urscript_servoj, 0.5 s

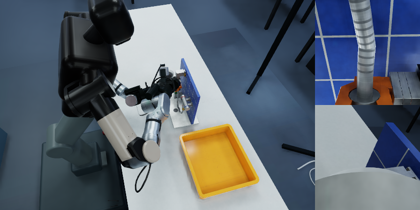R joints -41 -56 47 -127 -15 24 -75, 358 6 273, 53 78 -34, 84 -43 32, 20. L joints -19 2 -41 -72 50 -57 -39, 381 13 202, 97 -7 25, 5 100 5, 27. Camera 92 -727 1114, 15 57 -81, 97 -26 0
servoj([-0.7157, -0.9801, 0.8215, -2.2082, -0.2680, 0.4145, -1.3110]) # right
rq_move(163) # right
servoj([-0.3362, 0.0385, -0.7083, -1.2632, 0.8681, -0.9986, -0.6834]) # left
rq_move(130) # left

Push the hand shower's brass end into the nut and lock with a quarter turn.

servoj([-0.3095, -0.5038, 0.6563, -2.2865, 0.2238, 0.6368, -1.2460]) # right
rq_move(255) # right
servoj([-0.3357, 0.0385, -0.7096, -1.2632, 0.8664, -0.9986, -0.6815]) # left
rq_move(255) # left
